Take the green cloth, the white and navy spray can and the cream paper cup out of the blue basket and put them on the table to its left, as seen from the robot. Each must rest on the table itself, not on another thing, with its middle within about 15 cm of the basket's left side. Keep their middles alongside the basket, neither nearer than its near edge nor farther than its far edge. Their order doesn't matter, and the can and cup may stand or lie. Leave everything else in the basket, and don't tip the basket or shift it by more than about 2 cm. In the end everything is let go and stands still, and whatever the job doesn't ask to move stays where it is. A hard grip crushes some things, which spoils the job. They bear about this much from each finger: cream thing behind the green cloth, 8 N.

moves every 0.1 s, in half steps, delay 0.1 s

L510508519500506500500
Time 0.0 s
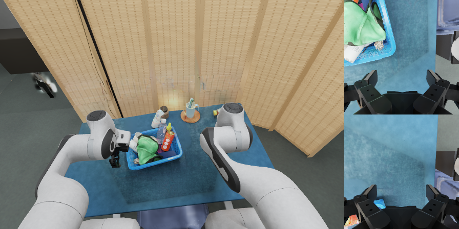C550 R551701358501600502506502400085e557618238 L426701349500600499504499400085e431617232

L521516537498510500500
L543534576496522501500
L561550609492532501500
L577564639488540502500
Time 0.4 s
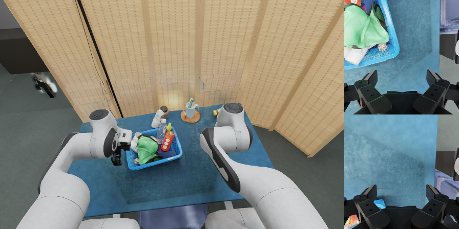C550 R551701358501600502506502400085e557618238 L428702354500600501498501400085e431615237

L584574658486544502500
L587580667484546502500
L587584671484546502500
L576586657484542502500
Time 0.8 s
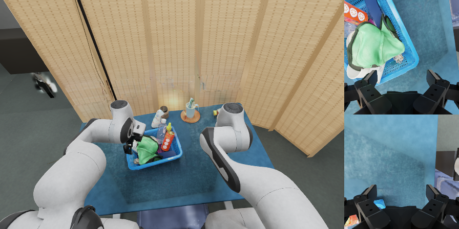C550 R551701358501600502506502400085e557618238 L440710373498600497478497402085e431610261

L566586642486538502500
L550578615490532503500
L537570591492528503500
L520546561496520503500
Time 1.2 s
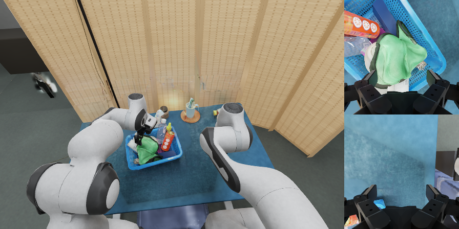C550 R551701358501600502506502400085e557618238 L449722391497600492462492408085e433612286

L511526538498512504500
L505510521500508502500
L502502512
L501502508
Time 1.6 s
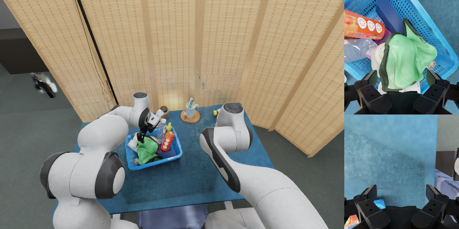C550 R551701358501600502506502400085e557618238 L451726396496600491457490410085e434614294

L501504506
L501506504
L502506502
L502506502
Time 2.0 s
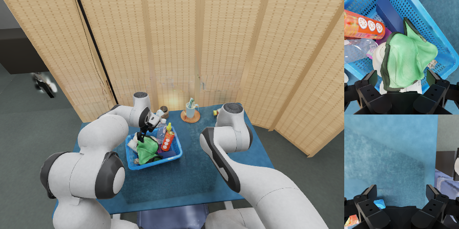C550 R551701358501600502506502400085e557618238 L451726397495600491456490411085e435614294

L500504502
hold
hold
hold
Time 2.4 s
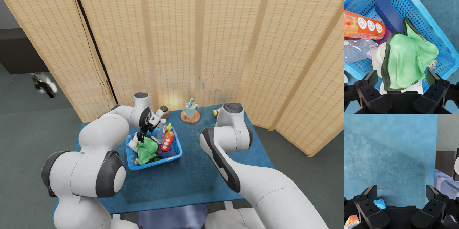C550 R551701358501600502506502400085e557618238 L452726397495599491455490411085e435614295

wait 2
L498514500
L498530500
L498552500500498502500
L498568498
L499574496
